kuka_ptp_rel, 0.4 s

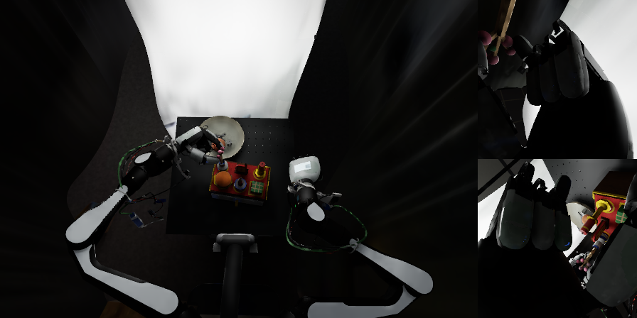R joints 5 -40 24 -63 -65 -13, 376 -208 189, 12 18 -98, -99 6 -11, 67, tips 39 117 70, 42 27 81, 23 76 1, 39 72 -12, 53 71 -25. L joints 25 -55 76 55 -25 -70, 462 80 210, -25 -94 25, 93 -31 -21, 33, tips 33 -101 76, 36 -46 84, 15 -76 10, 30 -76 -4, 44 -76 -15. Camera 64 6 1184, 37 0 -93, 3 -100 1

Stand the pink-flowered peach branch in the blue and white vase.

R: GRIP(73.3)
L: PTP_REL {A1 2.39, A2 -0.93, A3 0.66, A4 -4.85, A5 -1.15, A6 4.43}
L: GRIP(0.0)
